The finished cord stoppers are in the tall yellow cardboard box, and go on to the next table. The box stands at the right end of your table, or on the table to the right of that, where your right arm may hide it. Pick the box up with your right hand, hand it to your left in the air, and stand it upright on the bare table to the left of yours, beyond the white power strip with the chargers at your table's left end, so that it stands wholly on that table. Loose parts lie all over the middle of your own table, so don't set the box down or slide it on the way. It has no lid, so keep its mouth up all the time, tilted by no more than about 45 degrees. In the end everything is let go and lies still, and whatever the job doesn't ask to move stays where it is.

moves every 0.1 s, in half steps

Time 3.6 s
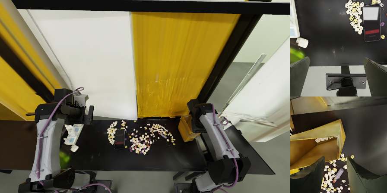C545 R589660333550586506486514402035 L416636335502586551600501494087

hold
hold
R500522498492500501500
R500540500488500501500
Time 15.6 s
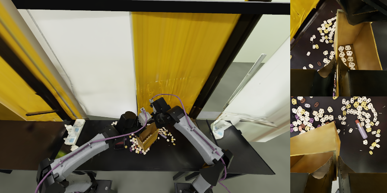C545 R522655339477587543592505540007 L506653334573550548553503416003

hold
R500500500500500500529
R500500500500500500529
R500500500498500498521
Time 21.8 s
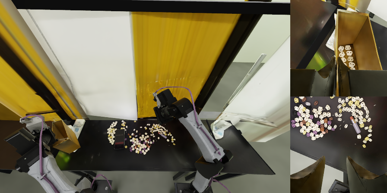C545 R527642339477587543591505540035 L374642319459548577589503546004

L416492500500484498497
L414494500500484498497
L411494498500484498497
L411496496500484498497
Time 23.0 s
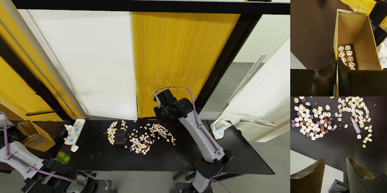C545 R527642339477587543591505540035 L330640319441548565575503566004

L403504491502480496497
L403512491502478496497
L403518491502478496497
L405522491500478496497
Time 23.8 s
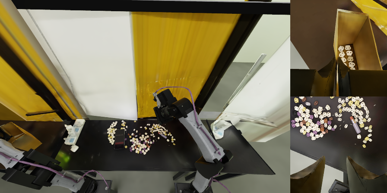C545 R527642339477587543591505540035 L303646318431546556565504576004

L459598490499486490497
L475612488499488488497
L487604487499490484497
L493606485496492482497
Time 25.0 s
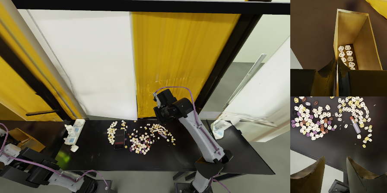C545 R527642339477587543591505540035 L298665319429544555563505578004

L503568488497494486497
L503568488499494486497
L501564488499494486497
L501558488497494486497
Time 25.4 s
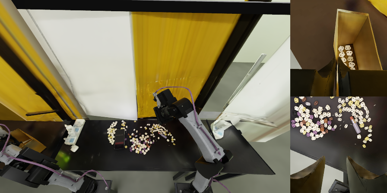C545 R527642339477587543591505540035 L299667319429544555563505578004

L501554488499494486497
L503552488499494486497
L503552488499494486497
L503552488499494486497
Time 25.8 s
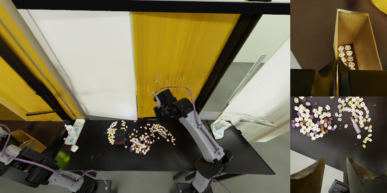C545 R527642339477587543591505540035 L299669318429546554562504578004

L501544490499494488497
L501528492499496492497
L502518496497498494497
L502518496
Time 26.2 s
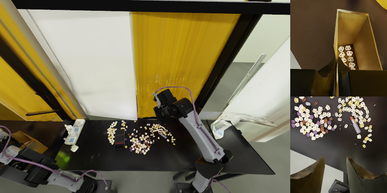C545 R527642339477587543591505540035 L298671317430547553561502579004

L502518498
L504516498
L504516498
L502516498
L502516498
L502514498
L502514498
L502514498
L502512500
L502512500
L502512500
L502512498
L502512498
L502512500
L502512500
L502512500
L502512498
L502506500
L502500500
L502500500500500498532
L502500498500498498532
L498492500500500502522
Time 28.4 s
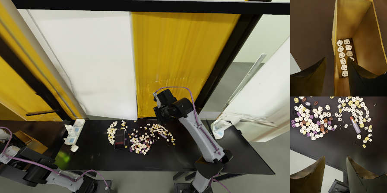C545 R527642339477587543591505540035 L300677317433553552561500579034

L494462503503500512500
L494456503503500514500
L494458503503500512500
L494458503503500512500
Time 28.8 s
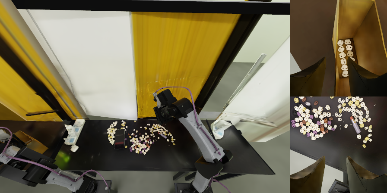C545 R527642339477587543591505540035 L299677317433553552561500580034

L504434500503502512500
L512408495503502510500
L515386491503502510500
L507366491503500516500
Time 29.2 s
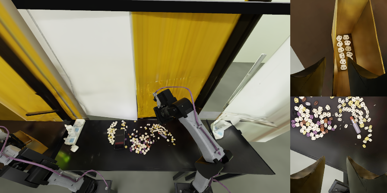C545 R527642339477587543591505540035 L303672315434555551560499580034

L505356491506500518500
L507360491506502518500
L501390494503502516500
L498420500503502516500
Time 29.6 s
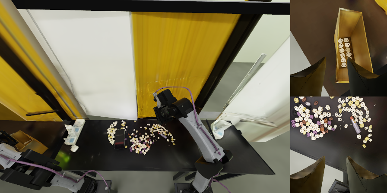C545 R527642339477587543591505540035 L304658313432553550559500580034

L496446504503504512500
L498456504503504510500
L498456504503504510500
L498454504503504512500
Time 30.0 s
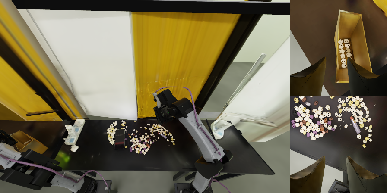C545 R527642339477587543591505540035 L304657313432553551559500580034

L498458504503504510500
L500468504503504508500
L500480502
L502494502
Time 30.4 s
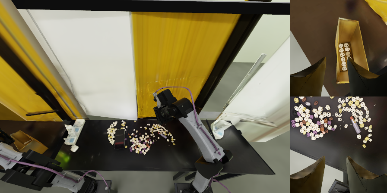C545 R527642339477587543591505540035 L304652314430549552560502580034

hold
hold
hold
hold
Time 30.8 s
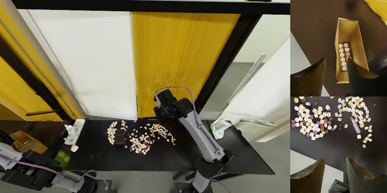C545 R527642339477587543591505540035 L304652314430549553561501579034

hold
hold
hold
hold
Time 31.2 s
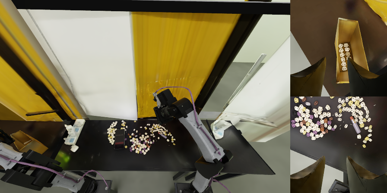C545 R527642339477587543591505540035 L304652314430549553561501579034

hold
hold
hold
hold
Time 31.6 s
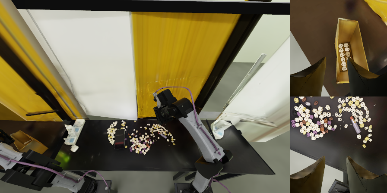C545 R527642339477587543591505540035 L304652314430549553561501579034

done
